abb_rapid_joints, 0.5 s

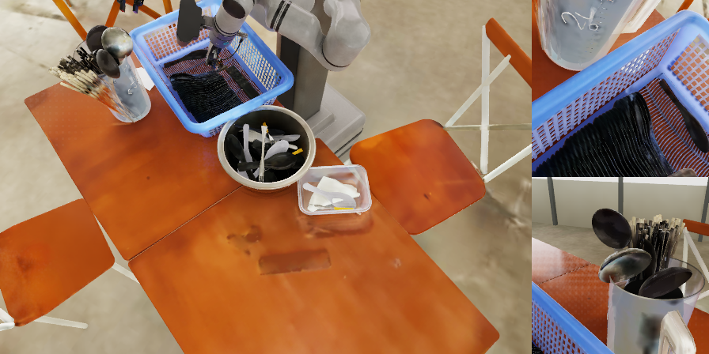R joints -24 65 -94 -115 -60 -35 112, 324 -243 214, 66 56 -50, 65 -76 1, 31. L joints -45 -74 111 113 89 78 158, 262 54 194, 0 -49 -87, -74 -59 33, 9. Camera 629 697 916, -30 -33 -89, -75 66 0
T_ROB_R: MoveAbsJ [-24.4,64.8,-94.0,-115.1,-60.4,-34.8,111.7], vmax, fine, tool0;
T_ROB_R: g_MoveTo 31.1;
T_ROB_L: MoveAbsJ [-45.2,-73.9,110.7,112.6,89.3,77.8,157.9], vmax, fine, tool0;
T_ROB_L: g_MoveTo 8.9;

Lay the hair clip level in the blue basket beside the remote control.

T_ROB_R: g_MoveTo 32.0;
T_ROB_L: MoveAbsJ [-53.2,-84.7,118.3,106.7,92.4,77.2,165.1], vmax, fine, tool0;
T_ROB_L: g_MoveTo 0.0;
